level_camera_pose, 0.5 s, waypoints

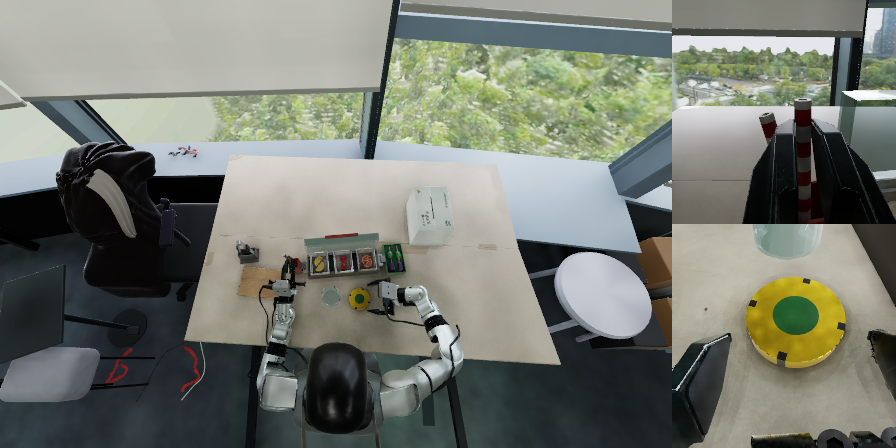R 107 1013 202, -85 52 4, 6 2 100, 81. L -161 924 304, 6 -26 96, 100 -4 -7, 9. Camera 1050, -1 90 43, 100 1 0
R527753301415552504506502600081 L460731326506474596600496493009

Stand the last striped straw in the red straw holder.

L461732326508474596600497491000
